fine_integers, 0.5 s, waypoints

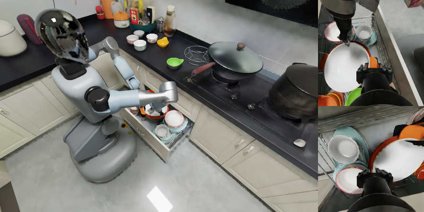R 453 -215 205, 34 3 -94, 21 97 10, 20. L 332 -71 229, -8 -37 -93, -98 21 0, 44. Camera -108 -725 1334, 43 43 -79, 72 -70 1
45343,-21479,20488,3170,27842,935,2006,33208,-7065,22883,17715,-21973,3522,4352

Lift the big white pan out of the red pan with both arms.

45320,-21476,20482,3160,27840,933,2026,34147,-7308,26580,17480,-21133,2223,0
